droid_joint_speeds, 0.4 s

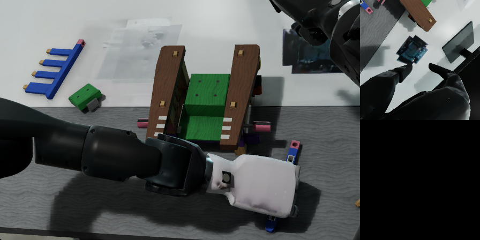R joints -123 -48 152 -27 31 26 -54, 487 -155 268, 55 13 -83, 59 64 49, 24, tips 3 90 173, 5 138 185, -7 91 119, -28 92 121, -46 95 119. L joints -69 13 -91 5 55 -5 -9, 343 -138 9, 26 -7 -96, -23 -97 0, 13, tips 14 108 162, 16 147 169, 22 103 108, 41 105 108, 58 110 105. Camera -27 -184 720, 58 25 -77, 16 -97 -19

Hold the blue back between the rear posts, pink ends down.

[0.00, 0.00, 0.00, 0.00, 0.00, 0.00, 0.00, 0.68, 0.000, 0.000, 0.000, 0.000, 0.000, 0.000, 0.000, 0.000, 0.000, 0.000, 0.000, 0.000, 0.000, 0.000, 0.000, -0.01, 0.00, 0.01, 0.02, -0.03, -0.02, 0.01, 0.67, 0.000, -0.009, 0.003, 0.000, 0.016, 0.003, 0.000, 0.000, 0.000, 0.000, 0.000, 0.000, 0.000, 0.000, 0.000]
